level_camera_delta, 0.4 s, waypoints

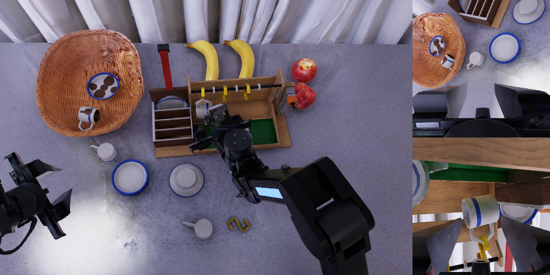R 17 729 377, -40 33 85, -91 -1 -42, 53. L -283 602 163, 15 82 55, 47 43 -77, 43. Camera 804, 1 92 40, 100 -1 0

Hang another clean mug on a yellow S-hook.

R510495479499500500506 L500500500500499501501
